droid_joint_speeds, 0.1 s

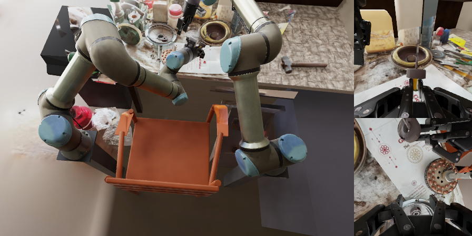R joints 110 -35 39 -87 -71 -39, 684 3 117, -22 26 -94, -81 48 33, 60. L joints 28 -43 97 -199 -62 -197, 597 -106 83, 75 -43 -50, -50 -87 0, 12. Camera -258 -27 984, 41 2 -91, 7 -100 1

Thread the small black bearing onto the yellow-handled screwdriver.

[0.31, 0.42, -0.65, -0.18, -0.37, 0.37, 0.37, 0.00, 0.00, 0.00, 0.00, 0.00, 0.00, 1.00]
